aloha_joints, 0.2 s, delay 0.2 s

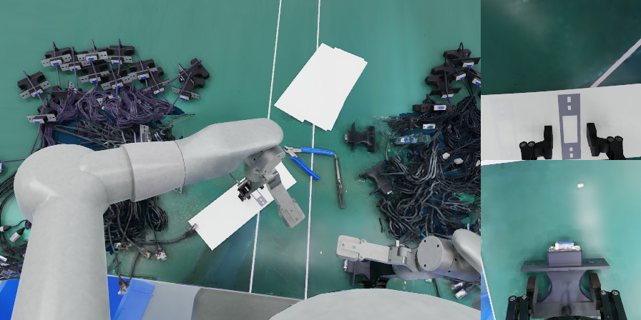R joints -1 63 -34 -121 -10 41 60, 242 -210 24, 2 25 -97, 100 -8 -1, 54. L joints -71 20 102 -77 8 14 -67, 408 64 14, 0 0 -100, -70 71 0, 36. Camera 116 67 879, 39 4 -92, 11 -99 0
[-1.233, 0.345, 1.782, -1.342, 0.142, 0.246, -1.168, 0.50, -0.023, 1.093, -0.589, -2.111, -0.175, 0.712, 1.043, 0.77]

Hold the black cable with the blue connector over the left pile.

[-1.267, 0.334, 1.844, -1.340, 0.092, 0.256, -1.128, 0.18, -0.027, 1.073, -0.599, -2.091, -0.179, 0.706, 1.026, 0.17]
